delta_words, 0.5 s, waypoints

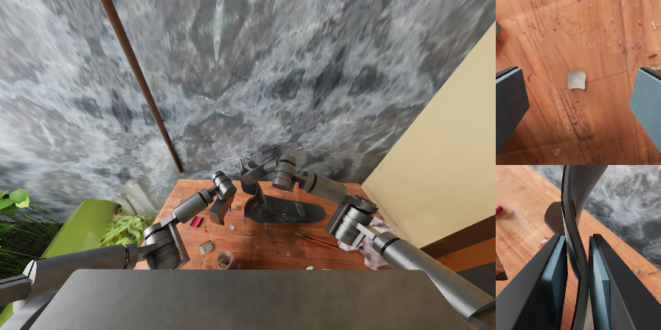R 12 476 483, -39 74 55, 77 -7 64, 13. L -117 652 362, -3 100 1, 33 0 94, 70. Base. Camera 759, 0 65 76, 100 0 0

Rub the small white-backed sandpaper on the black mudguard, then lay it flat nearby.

R right 0 tipaway 0 close 13 L right 16 down 43 near 8 cw 1 tipright 1 close 22 B500500500
